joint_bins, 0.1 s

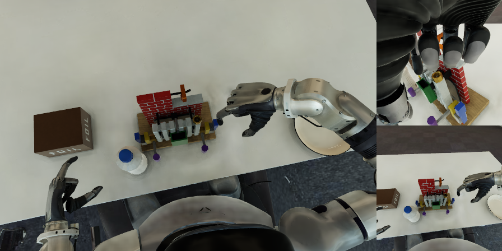R joints -69 -85 69 -18 22 -22 39, 218 -84 213, -38 22 -90, -55 -84 3, 45, tips -9 -63 139, -10 -122 138, 3 -76 82, 19 -75 79, 34 -83 75. L joints 68 35 24 -32 -9 -12 0, 149 257 136, 52 -64 -56, 82 56 12, 76, tips -17 53 136, -18 145 128, 1 81 78, 15 83 79, 31 83 74. Camera 83 26 718, 28 -2 -96, -8 -100 0

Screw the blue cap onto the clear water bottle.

128 128 127 128 128 128 128 151 128 128 128 128 128 128 128 128 128 128 128 128 128 128 128 128 128 128 128 128 128 128 238 128 128 128 128 128 128 128 128 128 128 128 128 128 128 128
